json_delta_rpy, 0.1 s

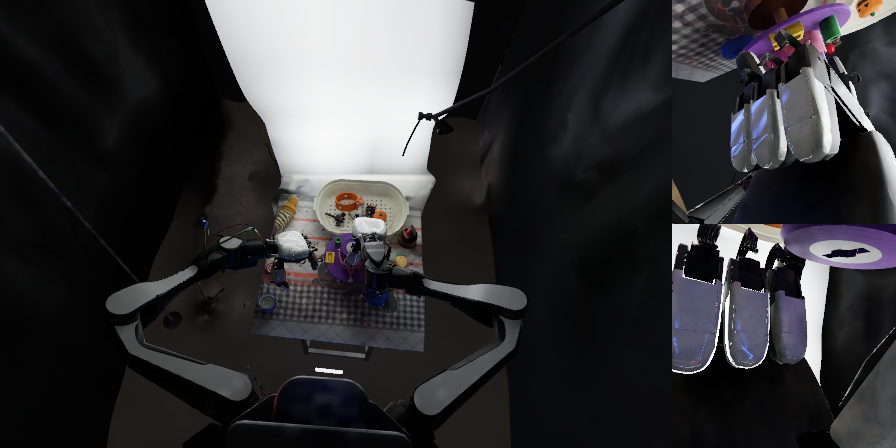R 448 -46 123, 13 63 -76, -98 20 0, 70, tips 33 120 73, 35 23 80, 22 74 7, 37 72 -7, 50 71 -23. L 371 107 97, -46 -37 -81, 62 -78 0, 81, tips 20 -125 80, 20 -17 83, 19 -76 9, 34 -74 0, 49 -77 -18. Camera -94 -8 1162, 52 1 -86, 4 -100 1

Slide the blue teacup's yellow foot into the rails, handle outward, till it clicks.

{"right": {"grip": 0.28}, "left": {"position": {"x": -4.7, "y": 16.3, "z": -5.7}, "rotation": {"roll": 1.0, "pitch": -0.8, "yaw": -5.4}, "grip": 0.80, "thumb": {"thumb_x": 0.2, "thumb_y": 1.0, "thumb_z": 0.1}}}
